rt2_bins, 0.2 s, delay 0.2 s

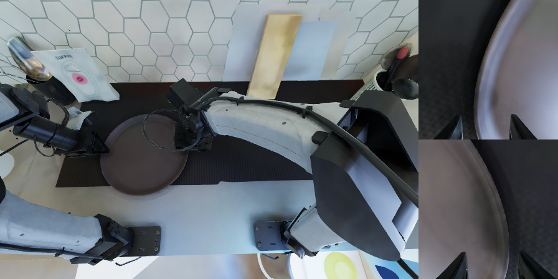R 255 62 40, 2 35 -94, 0 -94 -35, 40. L 251 330 33, 0 -34 -94, 0 -94 34, 39. Camera 54 1 549, 40 -2 -92, -3 -100 1

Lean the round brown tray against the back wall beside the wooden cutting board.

0 128 128 126 128 127 128 153 128 128 126 128 128 128 152
